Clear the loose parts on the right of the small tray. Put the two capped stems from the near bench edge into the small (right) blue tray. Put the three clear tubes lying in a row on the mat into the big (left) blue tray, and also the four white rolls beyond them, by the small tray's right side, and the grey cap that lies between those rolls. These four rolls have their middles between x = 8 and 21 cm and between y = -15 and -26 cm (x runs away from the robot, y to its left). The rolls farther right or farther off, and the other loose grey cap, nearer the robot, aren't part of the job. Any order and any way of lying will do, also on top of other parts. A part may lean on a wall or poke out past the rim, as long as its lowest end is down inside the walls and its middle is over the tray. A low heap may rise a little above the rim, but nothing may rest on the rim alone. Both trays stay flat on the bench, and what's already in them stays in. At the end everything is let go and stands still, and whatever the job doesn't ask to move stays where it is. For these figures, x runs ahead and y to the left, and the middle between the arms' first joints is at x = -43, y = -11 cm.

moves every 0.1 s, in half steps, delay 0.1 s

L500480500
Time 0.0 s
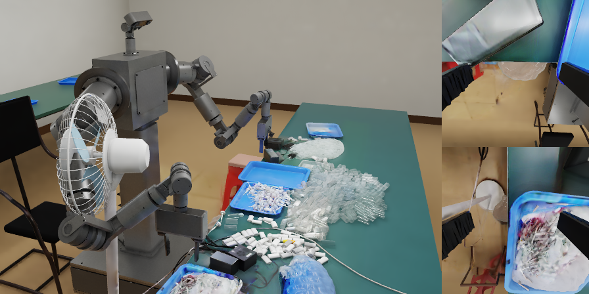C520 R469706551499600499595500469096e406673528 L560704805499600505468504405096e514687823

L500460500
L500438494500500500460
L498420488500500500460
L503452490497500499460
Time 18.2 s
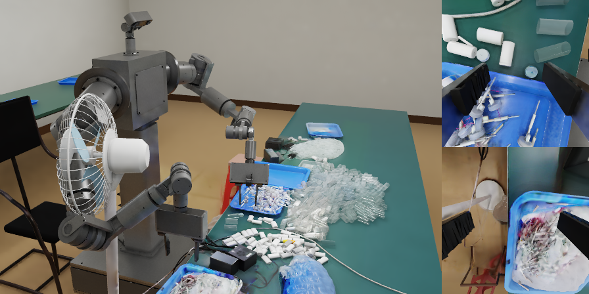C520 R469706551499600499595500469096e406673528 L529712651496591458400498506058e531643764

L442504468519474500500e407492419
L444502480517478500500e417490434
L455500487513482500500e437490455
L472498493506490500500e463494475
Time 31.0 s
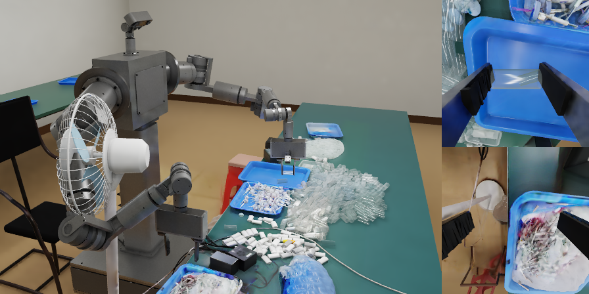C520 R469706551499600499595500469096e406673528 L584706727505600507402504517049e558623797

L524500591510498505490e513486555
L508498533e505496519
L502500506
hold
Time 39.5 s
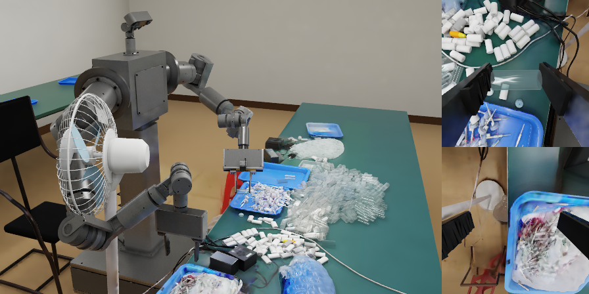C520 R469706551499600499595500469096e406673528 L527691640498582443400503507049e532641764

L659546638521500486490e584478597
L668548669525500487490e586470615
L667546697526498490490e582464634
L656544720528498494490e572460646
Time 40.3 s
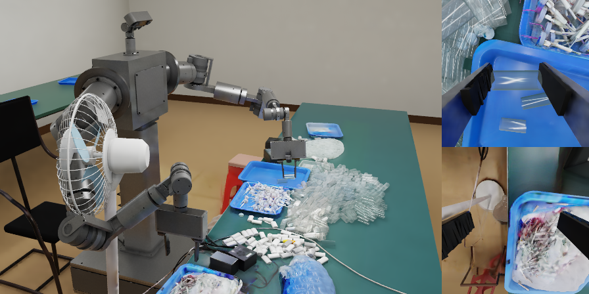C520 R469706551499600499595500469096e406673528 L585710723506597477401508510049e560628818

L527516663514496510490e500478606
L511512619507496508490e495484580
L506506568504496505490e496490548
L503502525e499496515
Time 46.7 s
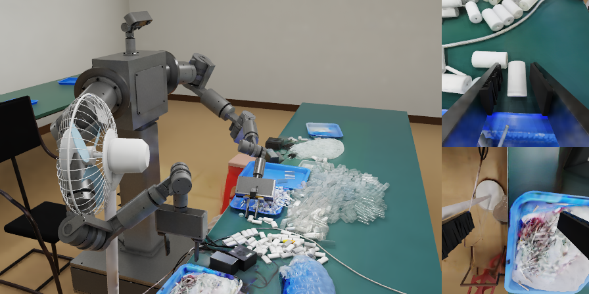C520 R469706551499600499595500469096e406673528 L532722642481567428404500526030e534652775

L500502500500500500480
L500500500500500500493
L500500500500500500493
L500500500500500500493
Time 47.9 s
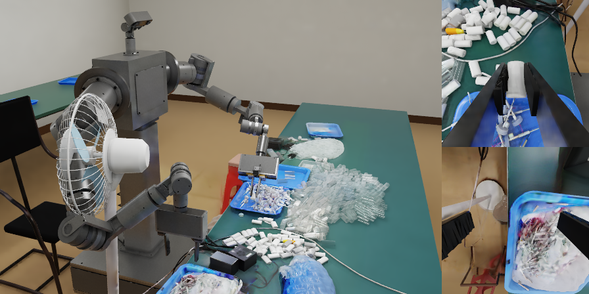C520 R469706551499600499595500469096e406673528 L537697650481573434404500527017e545639780

L531456533509500497490
L508488504
hold
hold
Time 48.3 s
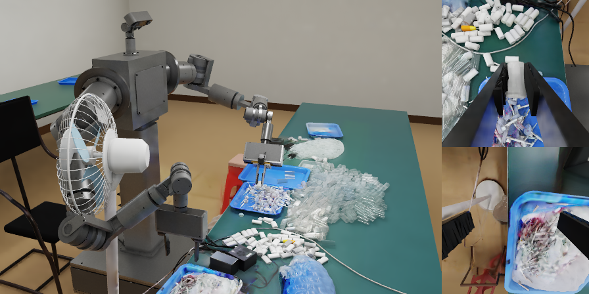C520 R469706551499600499595500469096e406673528 L541689656483577438404500527017e551632784

hold
L528514524504498499490e508498516
L597546592514498493490e527494558
L663576673523500487490e543490606
L685584729528498490490e543486637
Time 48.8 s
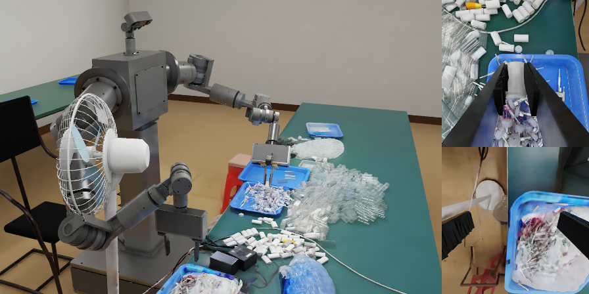C520 R469706551499600499595500469096e406673528 L556697671486582444404502527017e554631793

L666576748528498494490e533484643
L621554718521498499490e520486625
L568530641513498500490e508492580
L525510553e503496531
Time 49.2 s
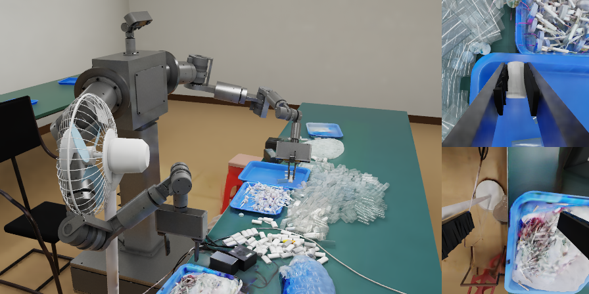C520 R469706551499600499595500469096e406673528 L586711718489591460404500527017e560628819

L505502509
hold
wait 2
L500512500
L500524500
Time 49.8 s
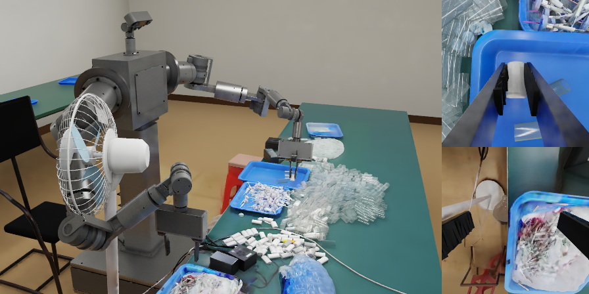C520 R469706551499600499595500469096e406673528 L588712722489591461404500527017e560628822

L497528499
L497522499
L498518501
L500518500
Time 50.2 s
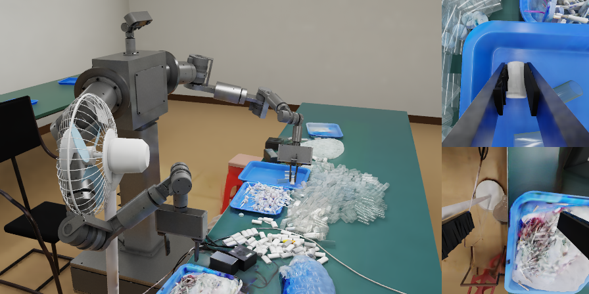C520 R469706551499600499595500469096e406673528 L588717722489591461404500527017e560630821

L500510500500500500514
L498502501500500500510
hold
hold
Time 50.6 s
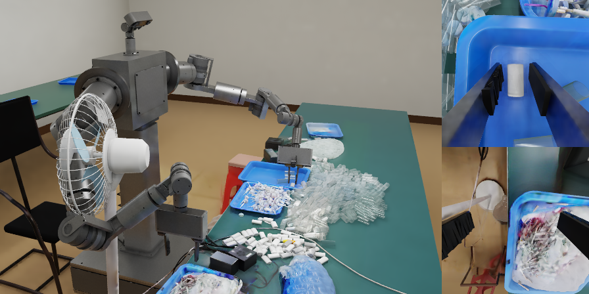C520 R469706551499600499595500469096e406673528 L588719722489591461404500527028e560631821

hold
hold
L500480500
L500460500
L500436494500500500524
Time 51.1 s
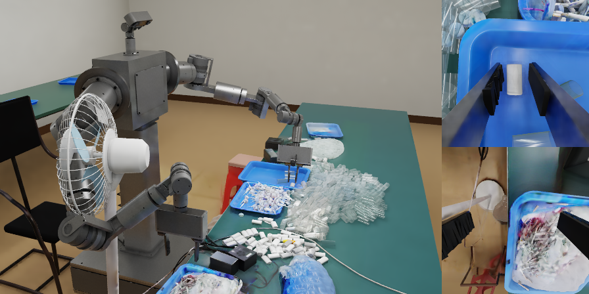C520 R469706551499600499595500469096e406673528 L588716722489591461404500527027e560629822

L497418491500500500524
L488408472494500500505
L480404456488498502500
L489446474492500503500
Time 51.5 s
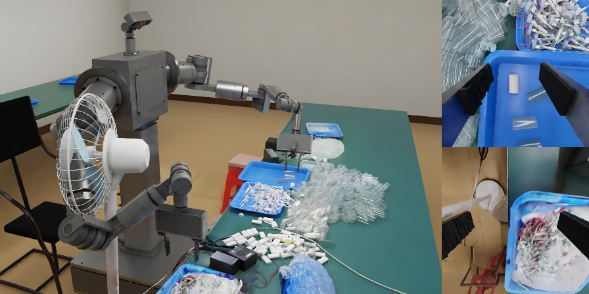C520 R469706551499600499595500469096e406673528 L586698718489590458404500526051e562623823

L499488496
hold
hold
L500500483e500502487
L496504442495500498500e495514457
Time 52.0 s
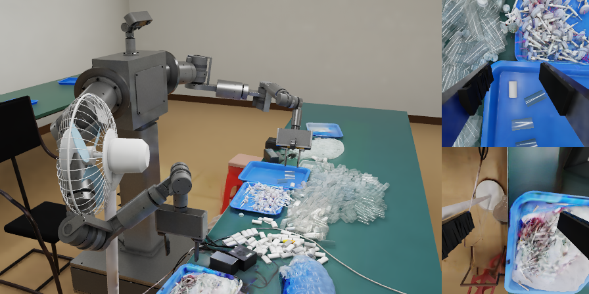C520 R469706551499600499595500469096e406673528 L585694715488589457404500526051e562622821

L486512390488502496500e487530424
L466522348484502497500e473544391
L442530321482502498500e457556369
L414538310482500502500e436564359
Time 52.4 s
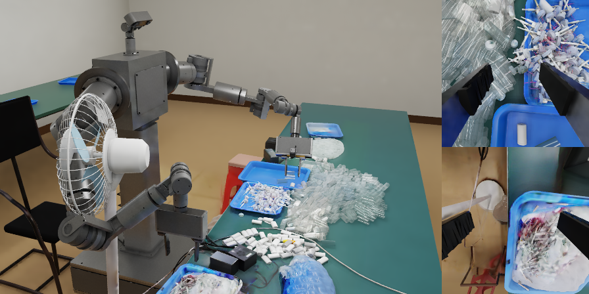C520 R469706551499600499595500469096e406673528 L581697688490585448404505527051e557629803

L390544312481500507500e418566362
L370548328482500509500e404562371
L362550354485500512500e399556390
L367546386490500512500e403544409
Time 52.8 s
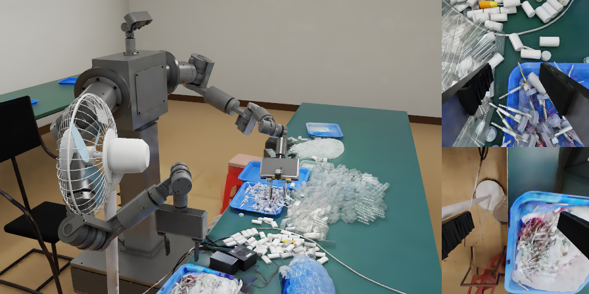C520 R469706551499600499595500469096e406673528 L557707649487576436403505525051e540642775

L390536419493498509500e422532437
L432522454496500506500e451518465
L474508486e482504485
L495500498
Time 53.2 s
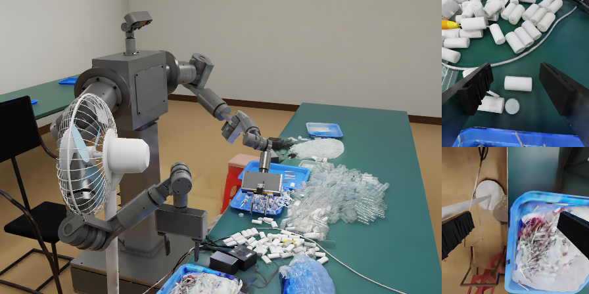C520 R469706551499600499595500469096e406673528 L539713634484572432403501524051e526648762

hold
hold
hold
L500512500
L500524500
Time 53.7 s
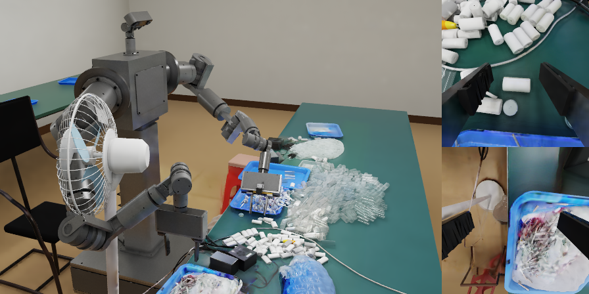C520 R469706551499600499595500469096e406673528 L539714634484572432403501524051e525649761

L498528501
L498526501
L500522500
L497518499
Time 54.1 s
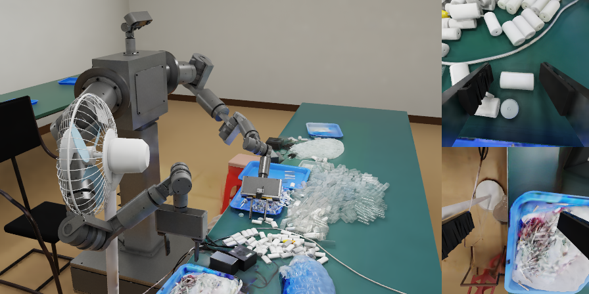C520 R469706551499600499595500469096e406673528 L539719634484572432403501524051e522650760

L497516499
L500512500
L500506500
L500502500501500502479
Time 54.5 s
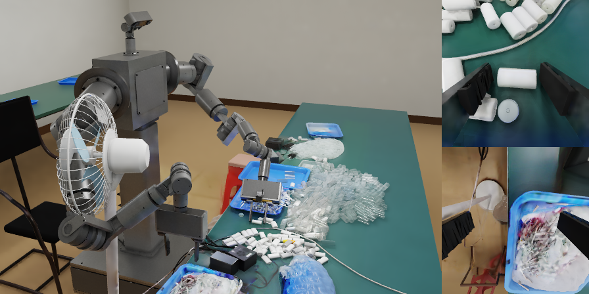C520 R469706551499600499595500469096e406673528 L539722634484572432403501524051e520650758

L498502501500500500479
L499500498500500500492
L500502500500500500492
L500498500500500500491
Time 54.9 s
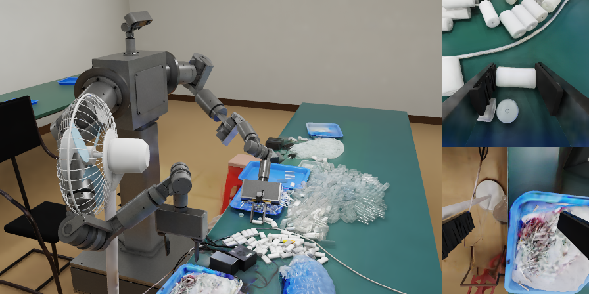C520 R469706551499600499595500469096e406673528 L538723634483572433403500524040e520650758

L501480502
L499460498
L502438506
L504420511
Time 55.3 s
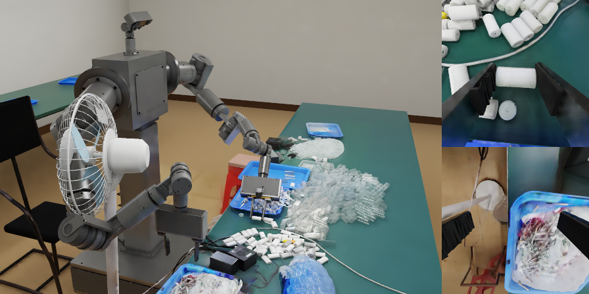C520 R469706551499600499595500469096e406673528 L538716634483572433403500524040e524649761

L511412530499504498490
L511406547499508498490
L514414563500508500490
L516422575500510500490
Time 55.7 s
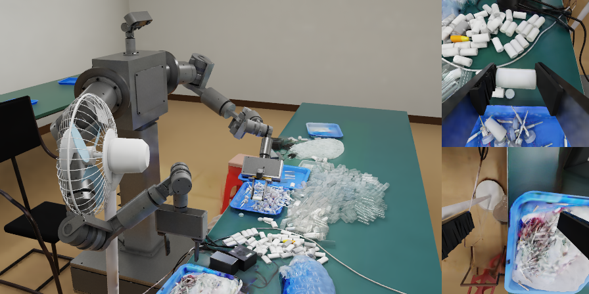C520 R469706551499600499595500469096e406673528 L539697642480572434404500528040e536645772

L519430582500512500490
L519434587500512500490
L519434587497512499490e546478575
L519434587497512499490
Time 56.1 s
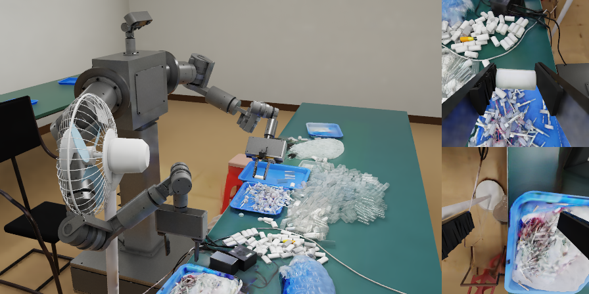C520 R469706551499600499595500469096e406673528 L542681661474572436407500538040e547642786

L513464548500506500490
L507492508
hold
hold
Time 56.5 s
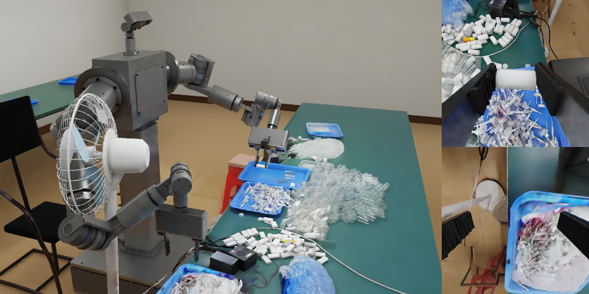C520 R469706551499600499595500469096e406673528 L544675669471572437409500541040e552640796

hold
L504508511499502498490e504498511
L518534544501506496490e514498546
L536568587502510495490e523496587
L546592626501510496490e525494623
L544606656501508497490e520490648
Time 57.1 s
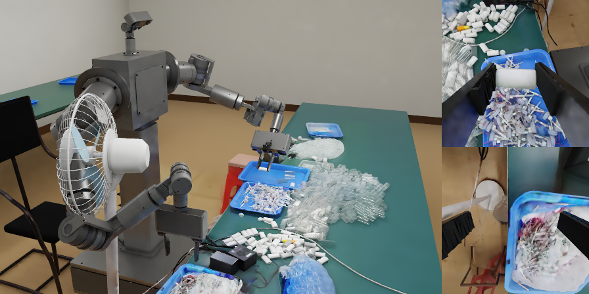C520 R469706551499600499595500469096e406673528 L549685683470572438412503547040e555639809

L534612675503506501490e509486654
L522604677e495484651
L512588662501496504490e486484633
L501566627502494506490e482486602
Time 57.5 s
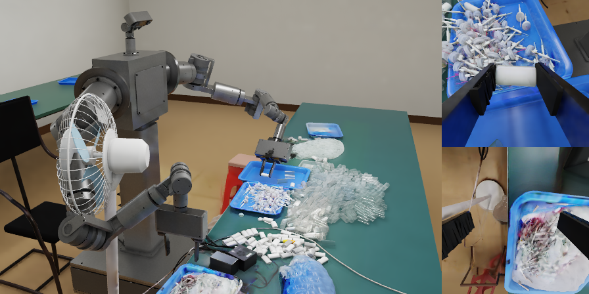C520 R469706551499600499595500469096e406673528 L554708719467572439414502550040e556636839

L498538577501496504490e487492558
L500514530e495496521
L501502504
hold
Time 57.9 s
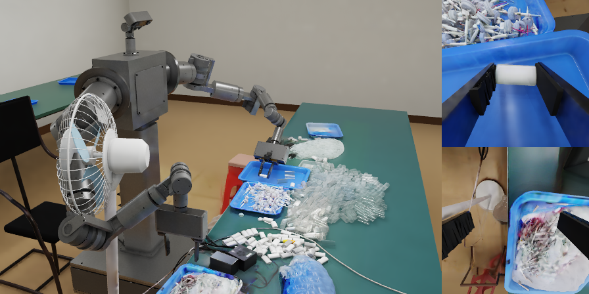C520 R469706551499600499595500469096e406673528 L554715733467572439412500548040e554634852

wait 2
L498512501
L498524501
L500522500
L500518500
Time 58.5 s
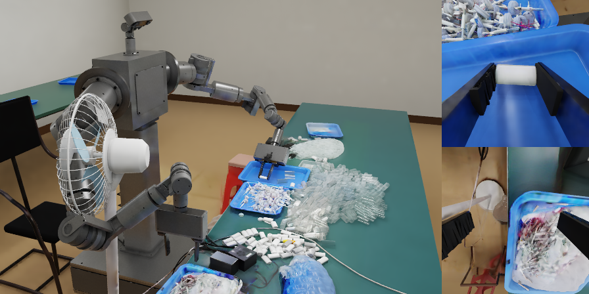C520 R469706551499600499595500469096e406673528 L554718733467572439412500548040e554635851

L498516501
L498510501500500500514
L500502500500500500510
hold
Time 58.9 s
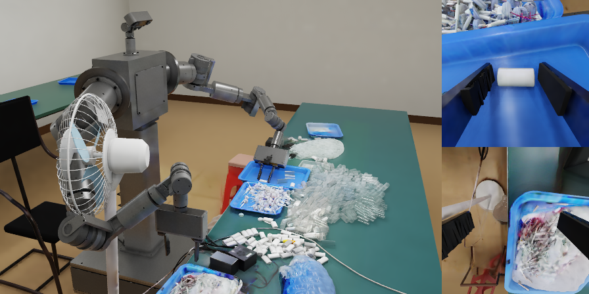C520 R469706551499600499595500469096e406673528 L554720733467572439412500548050e553636850

hold
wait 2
L500480500
L500460500
L502438495500500500475
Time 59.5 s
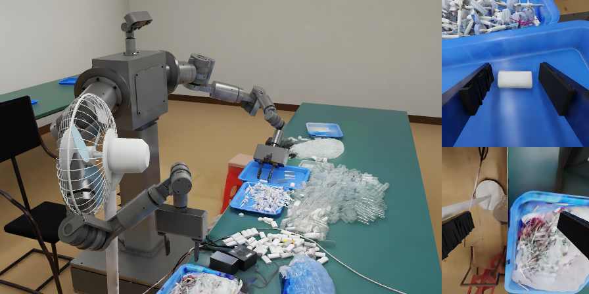C520 R469706551499600499595500469096e406673528 L554717733466572439412500548050e554635851

L502420489500500500475
L504408469498490501492
L504404452497480499500
L503414437497476499500
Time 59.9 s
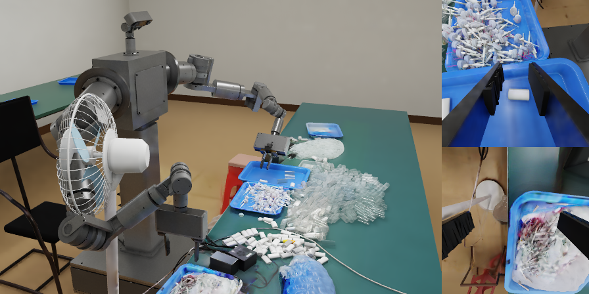C520 R469706551499600499595500469096e406673528 L554699728470572437410500543027e556629852

L503422425496472501500
L499458456498486501500
L497492492
hold
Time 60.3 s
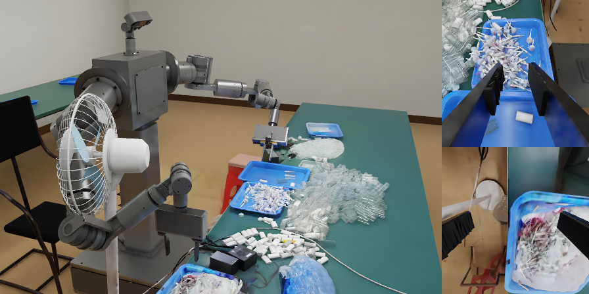C520 R469706551499600499595500469096e406673528 L554687717479570432405500530026e558624848

hold
L505500492499498498500e502502493
L521502471499496496500e506506475
L536506442498494494500e509514448
L546508415497492492500e509522424
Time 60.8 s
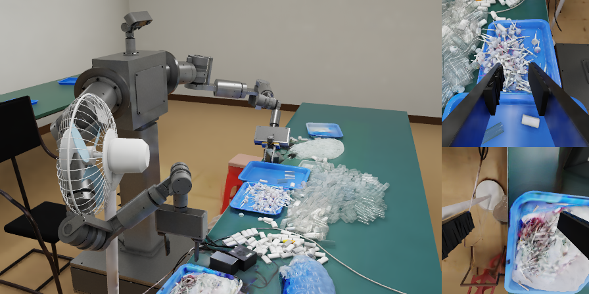C520 R469706551499600499595500469096e406673528 L558687712482570431404503528026e559625843

L551510394497488492500e506528404
L551512375495486493500e498534388
L541516362494486494500e487542375
L529518356492484496500e473548367
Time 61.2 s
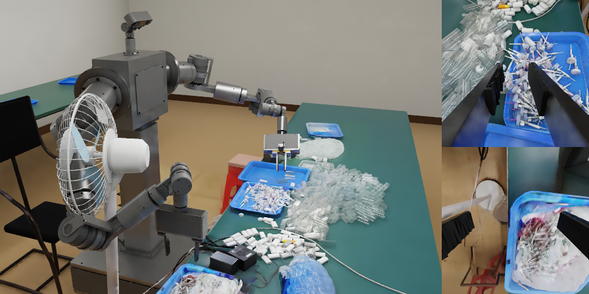C520 R469706551499600499595500469096e406673528 L571690688494569428402510518026e559632822

L513524355494482500500e459550364
L498532358495480504500e445550365
L478540368496482506500e432550371
L462548382496484508500e423546381
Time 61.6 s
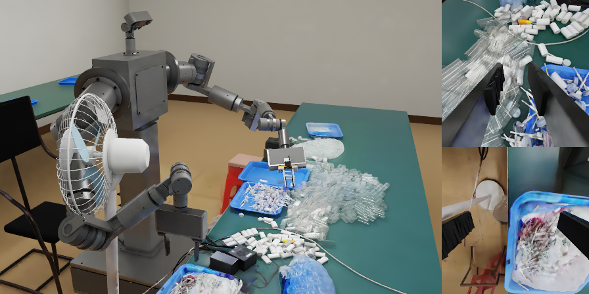C520 R469706551499600499595500469096e406673528 L574695657505566425401510502026e549642793

L448552398497484510500e417540394
L440554415501486508500e416534409
L438552435503488509500e422526424
L442546451502490510500e432520442
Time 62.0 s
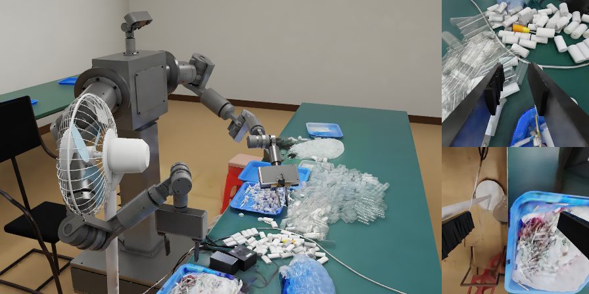C520 R469706551499600499595500469096e406673528 L564707636510566425401504490026e532650771

L454536466502494506500e449514459
L470522483e470508477
L487506494e489504493
hold
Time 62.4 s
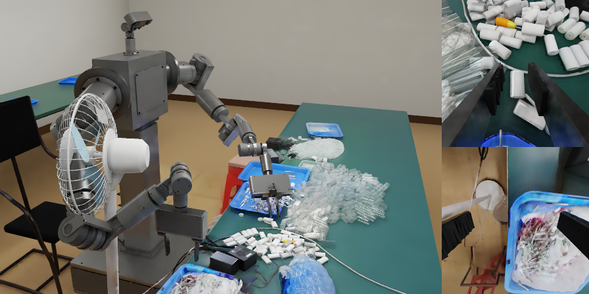C520 R469706551499600499595500469096e406673528 L556713630511567427401501486026e522653763

hold
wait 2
L500512500
L500524500
L498528501
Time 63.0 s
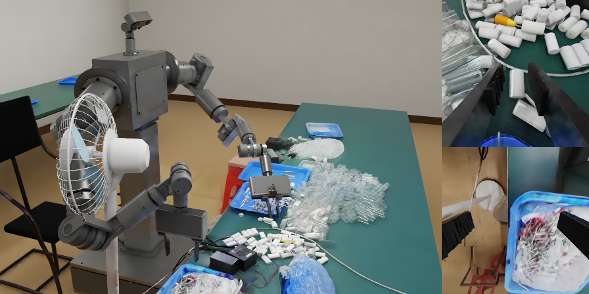C520 R469706551499600499595500469096e406673528 L556715630511567426401501486026e521653762

L498528501
L500520500
L500516500
L498516501
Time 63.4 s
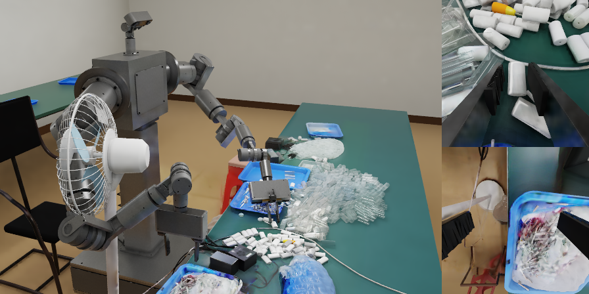C520 R469706551499600499595500469096e406673528 L556720630511567427401501486026e519654760

L498512501
L500508500
L499504498501500502484
L499500498501500502484
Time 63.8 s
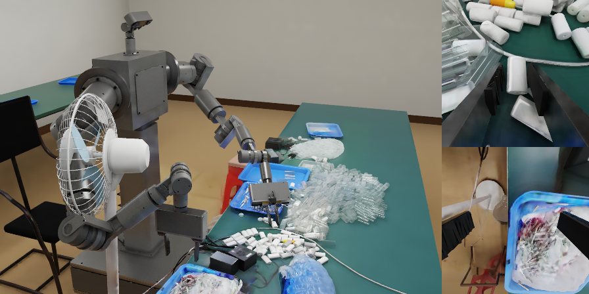C520 R469706551499600499595500469096e406673528 L556722630511567427401500486021e518654760

L500498500500500500493
L500500500499500498493
L500500500500500500493
L500480500
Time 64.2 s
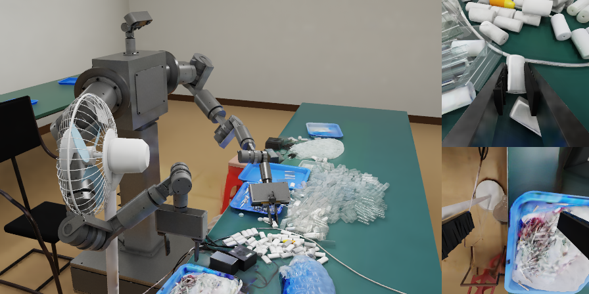C520 R469706551499600499595500469096e406673528 L556722630510567427401500486017e518654760

L500458500
L502436506
L504420511
L508410529504500499490
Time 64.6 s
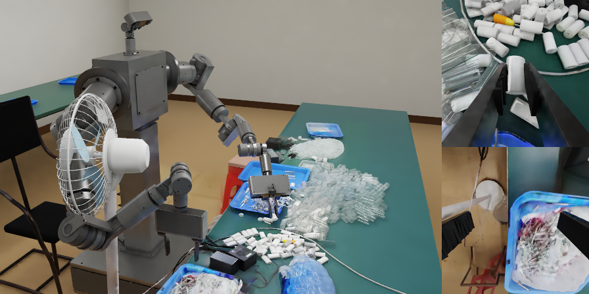C520 R469706551499600499595500469096e406673528 L556712631510568427401500486017e524653764

L511406547509500501490
L514414563511498502490
L516420575513498502490
L511456543508500499490e537474527
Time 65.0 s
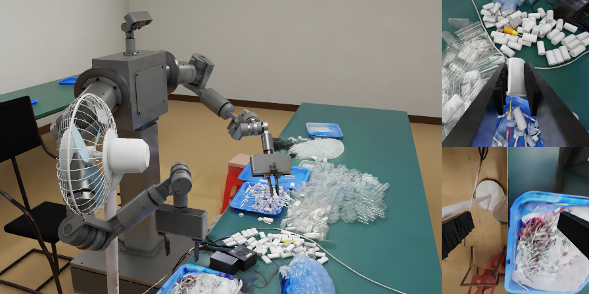C520 R469706551499600499595500469096e406673528 L557693643509574433401500486017e534648772

L506490506e513488508
hold
hold
hold
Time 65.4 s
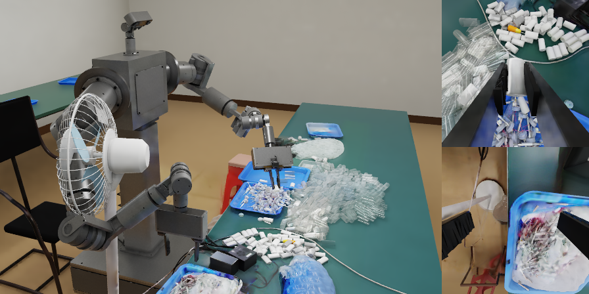C520 R469706551499600499595500469096e406673528 L559689646510575435401500486017e539646775

L505502509e506502511
L525508534502500499490e520502531
L548518568505500496490e534502560
L563526603507500495490e546500587
L569536632511498496490e551498611
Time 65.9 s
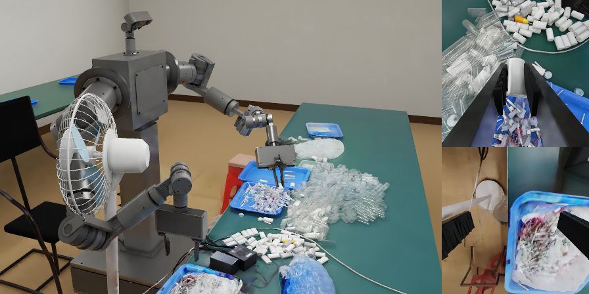C520 R469706551499600499595500469096e406673528 L565692657510576436401502486017e544646785

L569542656513498495490e549492629
L561544676514500497490e542488646
L548548691517500500490e530482655
L531548697518498502490e519478657
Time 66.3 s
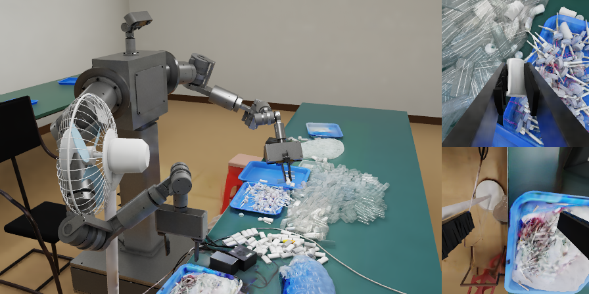C520 R469706551499600499595500469096e406673528 L578701692512582444401506487017e553644814

L513544695517498505490e505474654
L494538683515498507490e492474643
L485530663513498506490e484474625
L479524635511498507490e479476601
